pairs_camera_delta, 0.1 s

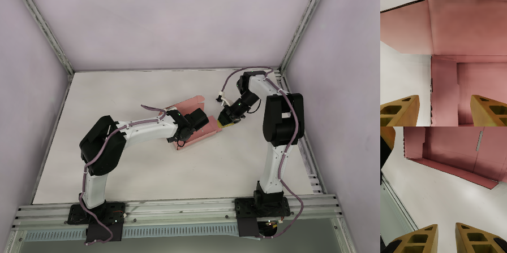R 129 -4 930, -60 65 47, 60 -3 80, 13. L -61 19 946, -20 -1 98, 90 -40 18, 43. Camera 900, 1 -53 -85

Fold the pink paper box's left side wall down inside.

R: position x=-3 y=-3 z=-8 rotation rx=+0.2 ry=-2.6 rz=+1.1 grip=-1 | L: position x=-14 y=+6 z=+1 rotation rx=-1.6 ry=-3.7 rz=+1.8 grip=+1
